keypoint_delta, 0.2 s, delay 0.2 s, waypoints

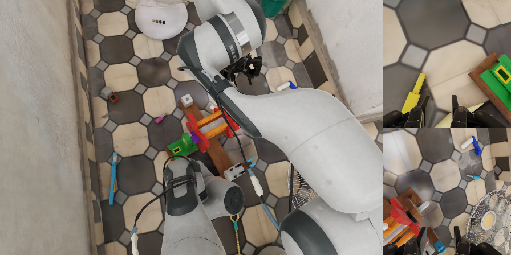R 216 664 362, 45 88 -14, 88 -46 -7, 42. L 41 932 78, -33 92 22, 20 -16 97, 33. Camera 1003, 8 95 30, 100 -8 0

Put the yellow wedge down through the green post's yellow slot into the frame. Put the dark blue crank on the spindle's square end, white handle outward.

R531496513501502501509498523 L522507482478493502464485495
